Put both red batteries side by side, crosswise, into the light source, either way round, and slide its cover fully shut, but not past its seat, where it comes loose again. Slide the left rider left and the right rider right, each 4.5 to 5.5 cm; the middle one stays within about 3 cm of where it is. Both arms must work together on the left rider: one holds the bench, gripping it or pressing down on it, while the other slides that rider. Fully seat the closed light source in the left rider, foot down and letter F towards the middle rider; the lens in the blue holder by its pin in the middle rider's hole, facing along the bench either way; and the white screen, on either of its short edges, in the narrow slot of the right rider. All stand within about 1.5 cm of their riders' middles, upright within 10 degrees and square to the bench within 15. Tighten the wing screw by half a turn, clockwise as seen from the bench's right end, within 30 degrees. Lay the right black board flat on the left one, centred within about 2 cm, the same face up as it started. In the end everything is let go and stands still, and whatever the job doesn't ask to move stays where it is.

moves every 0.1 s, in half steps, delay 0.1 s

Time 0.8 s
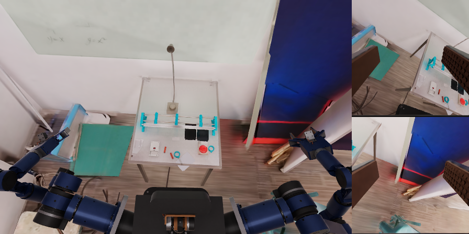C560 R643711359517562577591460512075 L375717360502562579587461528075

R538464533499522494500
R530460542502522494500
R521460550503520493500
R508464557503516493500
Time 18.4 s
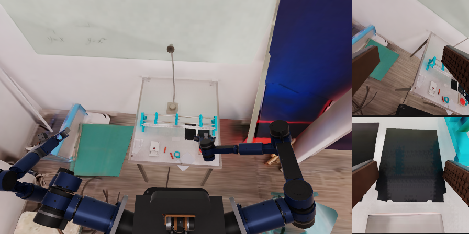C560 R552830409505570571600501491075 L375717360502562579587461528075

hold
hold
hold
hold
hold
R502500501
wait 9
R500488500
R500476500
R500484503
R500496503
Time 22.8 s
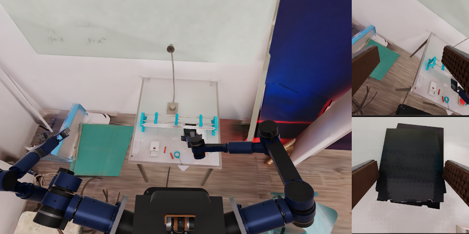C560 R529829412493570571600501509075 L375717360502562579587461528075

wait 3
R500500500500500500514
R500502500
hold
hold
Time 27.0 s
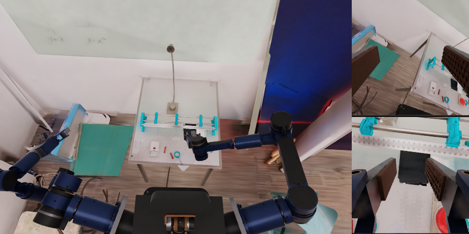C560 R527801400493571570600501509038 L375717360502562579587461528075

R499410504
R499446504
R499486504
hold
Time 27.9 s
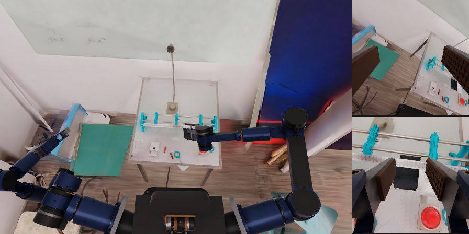C560 R536791405497576565600499506038 L375717360502562579587461528075

R660544566474520500500
R644530556480518502500
R592514535489512501500
R540504514496506502500
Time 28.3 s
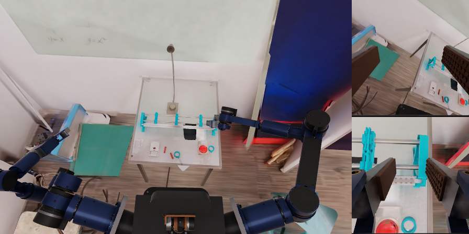C560 R567799417504586551600498494038 L375717360502562579587461528075

R507500503
hold
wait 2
R500516510
R503548531
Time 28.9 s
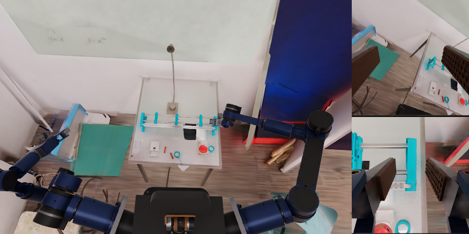C560 R570800419504587550600499493038 L375717360502562579587461528075

R505554529
R503530512
R500506500
hold
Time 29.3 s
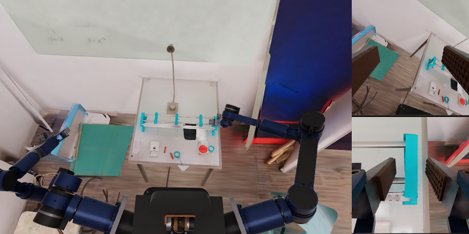C560 R570808422504587549600499492038 L375717360502562579587461528075

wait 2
R500500500500500500495
R500500500500500500495
R500500500500500500492
R500500500500500500492
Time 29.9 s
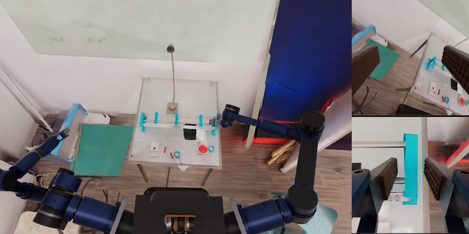C560 R570808422504587549600499492034 L375717360502562579587461528075

R500500500500500500492
R500500500500500500492
R500500500500500500492
R500500500500500500492
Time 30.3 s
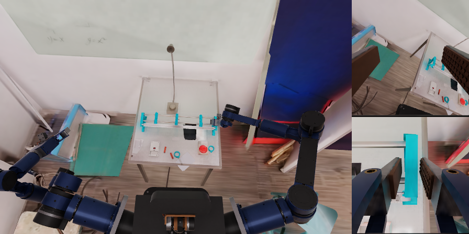C560 R570808422504587549600499492022 L375717360502562579587461528075

R500500500500500500492
R500500500500500500493
R500500500500500500493
R500500500500500500495
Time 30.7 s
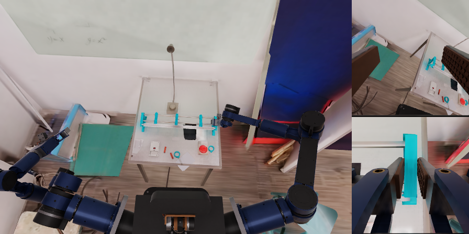C560 R570808422504587549600499492016 L375717360502562579587461528075

R500500500500500500495
R500500500500500500506
hold
hold
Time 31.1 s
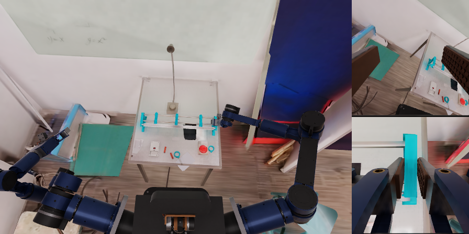C560 R570808422504587549600499492016 L375717360502562579587461528075

hold
L500496500500500500465
L500492500500500500465
L500494500500500500475
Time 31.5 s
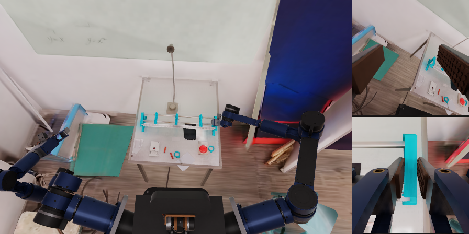C560 R570808422504587549600499492016 L375716360502562579587460528057

L500498500500500500494
hold
hold
hold
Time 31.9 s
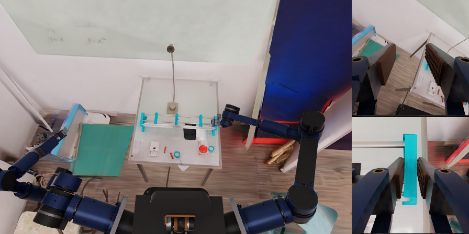C560 R570808422504587549600499492016 L375716360502562579587460528039

L497500500
L489496504500498503500
L479488507499496504500
L467484509498494506500
L460476514501492508500
L456470516500490510500
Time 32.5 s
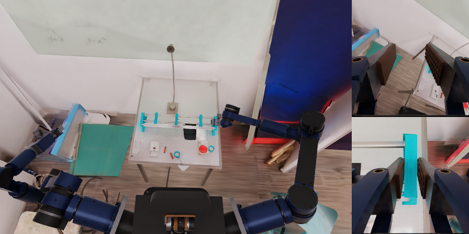C560 R570808422504587549600499492016 L370713362498562579588463531039

L453462521498490512500
L452456528499490514500
L454450535499492517500
L459446542498492519500
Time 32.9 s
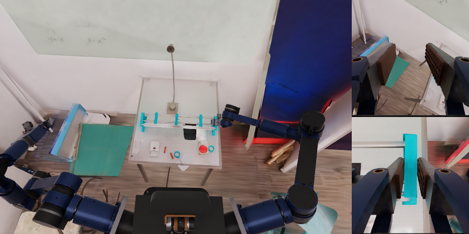C560 R570808422504587549600499492016 L360704368486561578588471538039

L470442547498492519500
L484440559498496522500
L497444572497498520500
L512448584497500520500
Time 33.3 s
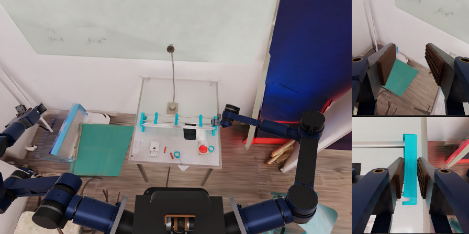C560 R570808422504587549600499492016 L354691380475559577589483542039

L530458593495504522500
L548476600494506521500
L568494611493508518500
L585516614492512517500
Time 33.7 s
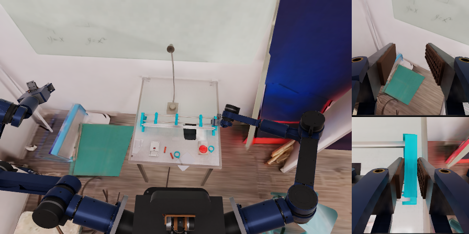C560 R570808422504587549600499492016 L362683401469557576592497540039

L601542617489514514500
L612566610487514513500
L626592606486516512500
L634618595485518509500
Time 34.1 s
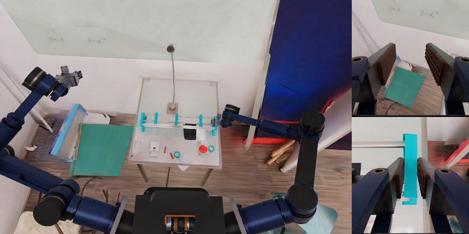C560 R570808422504587549600499492016 L384693426471559575595508530039

L640642581483520505500
L643658561483520502500
L636670542483516499500
L639678521481518498500
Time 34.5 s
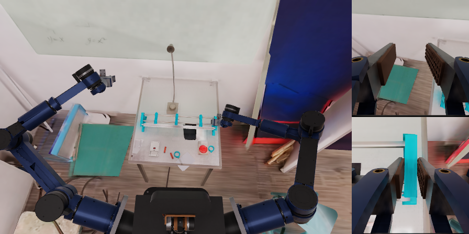C560 R570808422504587549600499492016 L414723442480567572598512516039

L634682502480516497500
L625680482479514494500
L615668469481514492500
L606656457482512493500
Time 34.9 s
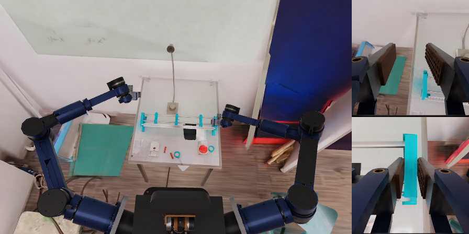C560 R570808422504587549600499492016 L442761442491577563600509503039

L594644450484510495500
L580622448485508493500
L566600453487506494500
L552578457490504497500
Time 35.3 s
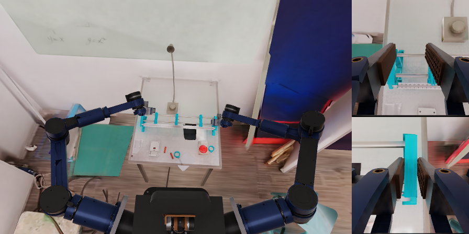C560 R570808422504587549600499492016 L461790433500584554600503496039

L538556469493504497500
L521530483
L507510495
hold
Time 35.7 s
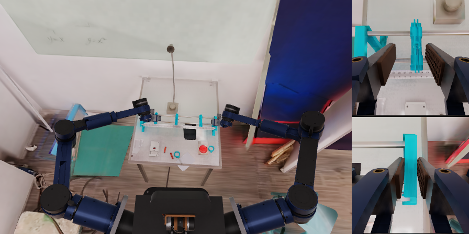C560 R570808422504587549600499492016 L468800426503587550600500493039

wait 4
L505514509
L517546524
L521552525
L500500500500500500500
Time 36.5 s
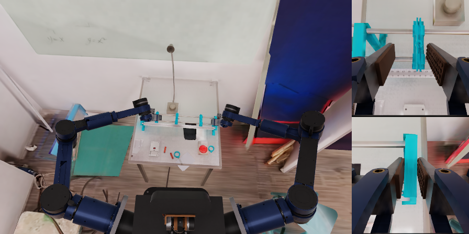C560 R571808423505587549600500492016 L469800429503586550600500494042

L500500500500500500500
L499494520
L501498506
hold
